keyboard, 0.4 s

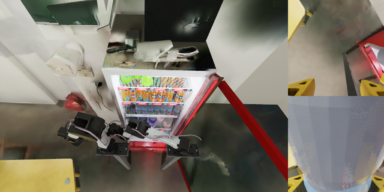R -354 1084 376, -95 25 18, 18 0 98, 54. L -440 978 270, -25 96 15, 56 1 83, 45. Camera 1419, 0 84 55, 100 0 0

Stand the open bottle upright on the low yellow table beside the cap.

R> x41 L> d46 r58 w50 e10 l1
